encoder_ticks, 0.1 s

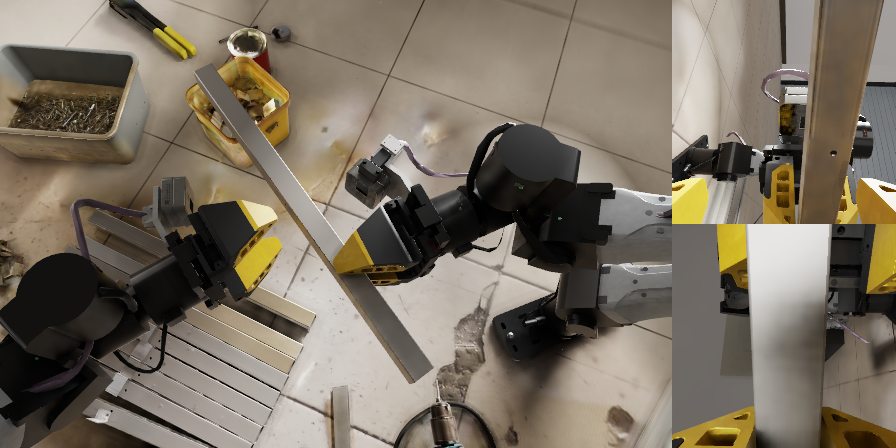R joints 50 59 28 32 -43 89, 116 -80 272, -7 100 1, 1 1 -100, 23. L joints -60 85 44 39 18 -90, 183 -19 251, 21 -98 -4, 2 -4 100, 67. Camera 0 -12 683, 36 -17 -92, -36 -93 3
2620,2724,2369,2407,1555,3066,23,1365,3020,2545,2495,2254,1021,67

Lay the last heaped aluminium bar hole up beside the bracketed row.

2615,2736,2351,2415,1555,3072,0,1347,3089,2608,2513,2234,1016,68
